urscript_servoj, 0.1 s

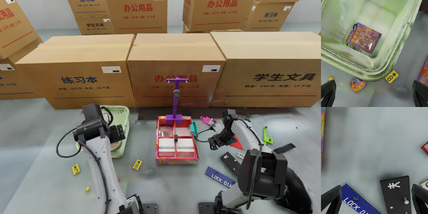R joints -11 93 71 -66 -2 -30, 289 -252 105, 6 3 -100, 32 -95 -1, 92. L joints 24 73 89 -79 0 2, 248 312 276, 41 17 -89, 38 -92 0, 97. Camera -71 69 822, 68 1 -73, -1 -100 -2
servoj([-0.1975, 1.6163, 1.2403, -1.1452, -0.0374, -0.5182]) # right
rq_move(16) # right
servoj([0.4266, 1.2779, 1.5477, -1.3790, 0.0086, 0.0318]) # left
rq_move(2) # left

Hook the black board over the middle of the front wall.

servoj([-0.3510, 1.5203, 1.1452, -1.1369, -0.1043, -0.8007]) # right
rq_move(13) # right
rq_move(0) # left
